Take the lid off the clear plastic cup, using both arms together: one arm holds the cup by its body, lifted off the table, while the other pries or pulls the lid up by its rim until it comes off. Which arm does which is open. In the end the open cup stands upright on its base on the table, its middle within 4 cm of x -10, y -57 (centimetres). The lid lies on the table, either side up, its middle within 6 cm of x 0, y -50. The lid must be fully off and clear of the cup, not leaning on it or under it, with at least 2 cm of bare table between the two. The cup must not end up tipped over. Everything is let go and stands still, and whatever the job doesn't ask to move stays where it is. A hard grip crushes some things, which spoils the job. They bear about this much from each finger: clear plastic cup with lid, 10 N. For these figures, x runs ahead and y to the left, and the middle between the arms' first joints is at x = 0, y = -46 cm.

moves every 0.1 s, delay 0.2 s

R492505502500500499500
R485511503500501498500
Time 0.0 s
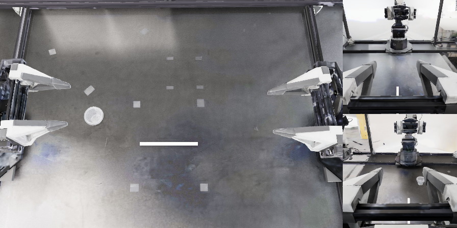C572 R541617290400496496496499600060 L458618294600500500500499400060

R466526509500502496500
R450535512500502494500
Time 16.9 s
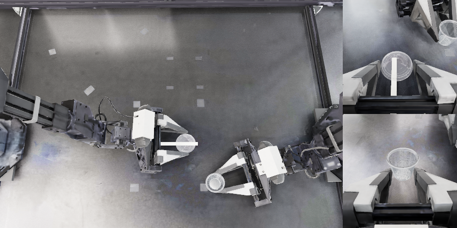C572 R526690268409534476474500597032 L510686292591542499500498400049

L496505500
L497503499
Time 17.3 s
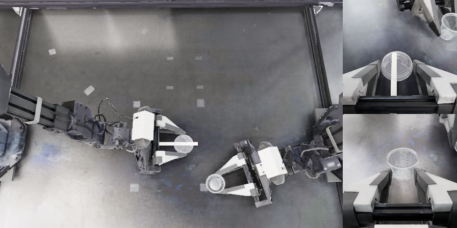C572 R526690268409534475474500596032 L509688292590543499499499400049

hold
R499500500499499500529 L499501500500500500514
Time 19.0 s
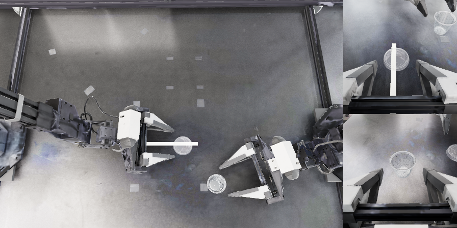C572 R533683269409533474473500596060 L500683292590544499499499400059

R513480504 L490475501
R507493502 L495488501
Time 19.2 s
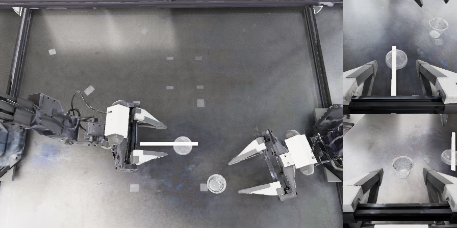C572 R536676271409532474473500596060 L496676292590544499499499400059

R504499501 L499493501
R503504500 L500497501
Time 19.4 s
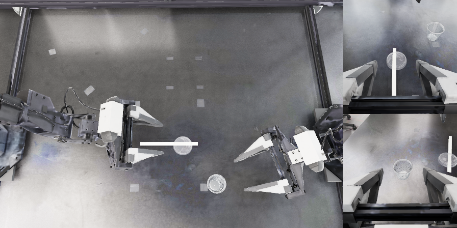C572 R538673271409532474473500596060 L495673292590544499499499400059

R502504500 L501497501
R502503500 L501497501
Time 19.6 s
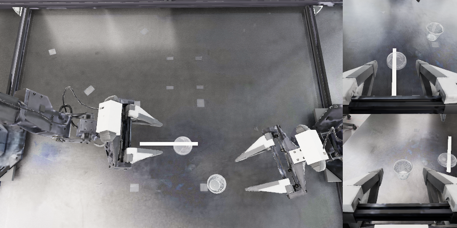C572 R538672271409533474473500596060 L495672292590544499499499400059

R502503500 L501498501
R502503500 L501497501
R501503499 L501497501
hold
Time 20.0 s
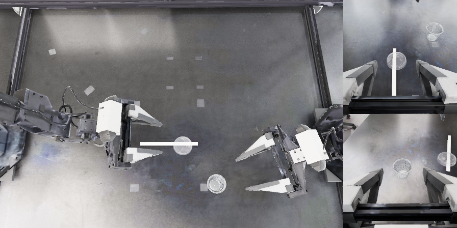C572 R539672272409533475473500596060 L495672292590544499499499400059

hold
hold
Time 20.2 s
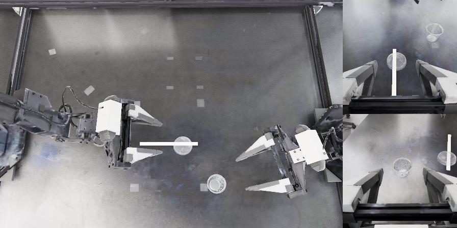C572 R539673272409534475473500596060 L495672292590544499499499400059

hold
hold
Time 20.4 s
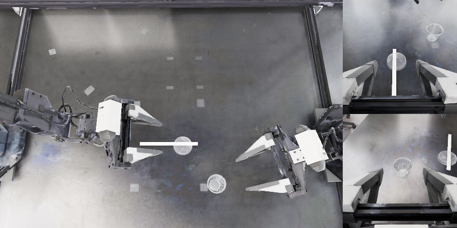C572 R539673271409534475473500596060 L495672292590544499499499400059

hold
hold
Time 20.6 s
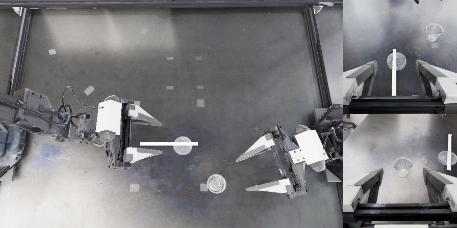C572 R539673271409534474473500596060 L495672292590544499499499400059

hold
hold
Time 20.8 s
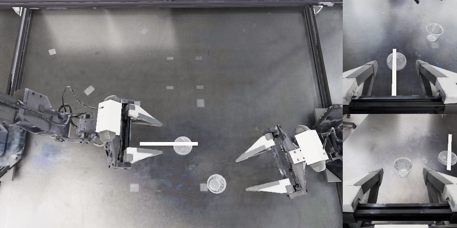C572 R539673271409534474473500596060 L495672292590544499499499400059

hold
hold
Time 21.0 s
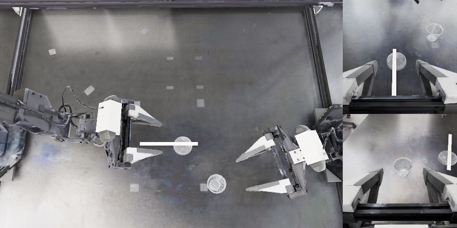C572 R539673271409534474473500596060 L495672292590544499499499400059

hold
hold
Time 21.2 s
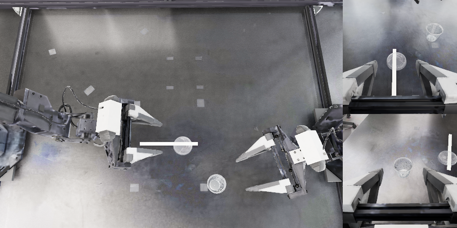C572 R539673271409534474473500596060 L495672292590544499499499400059

hold
hold
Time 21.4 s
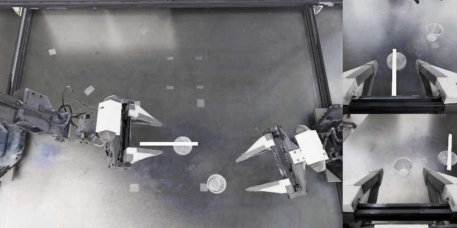C572 R539673271409534474473500596060 L495672292590544499499499400059

done
